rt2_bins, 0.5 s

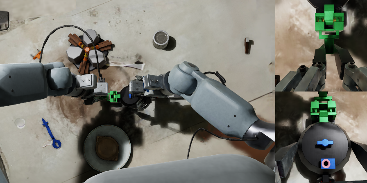R 346 16 32, 6 57 -82, 100 -10 1, 82. L 356 115 39, -5 -36 -93, -99 10 1, 14. Camera 117 19 1204, 20 -3 -98, -14 -99 0

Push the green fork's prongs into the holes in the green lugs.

0 128 128 128 128 128 128 153 128 126 128 129 128 128 255
